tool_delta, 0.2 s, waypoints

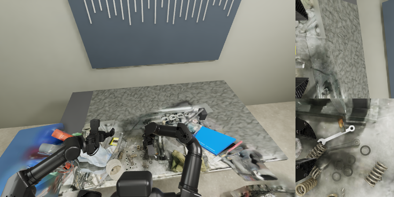R -13 1154 541, -2 100 10, -98 0 -19, 37. L -322 850 542, 5 58 81, 100 3 -9, 105. Camera 1214, -1 71 70, 100 2 0

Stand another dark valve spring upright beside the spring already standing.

R504498500497498464501
